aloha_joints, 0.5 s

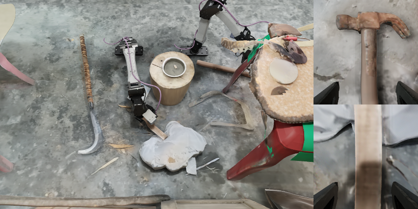R joints 10 137 110 -35 -19 -30, 549 -74 57, 38 40 -84, 71 -70 -1, 58. L joints 60 91 59 -29 -6 -10, 174 567 115, 14 47 -87, 95 -31 -2, 62. Camera 1056 -48 1297, -45 1 -89, 0 100 1
[1.042, 1.586, 1.025, -0.508, -0.113, -0.177, 0.69, 0.176, 2.394, 1.920, -0.609, -0.331, -0.524, 0.65]

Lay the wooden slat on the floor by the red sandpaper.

[1.042, 1.586, 1.025, -0.508, -0.113, -0.177, 0.70, 0.197, 2.523, 2.020, -0.569, -0.315, -0.500, 0.66]
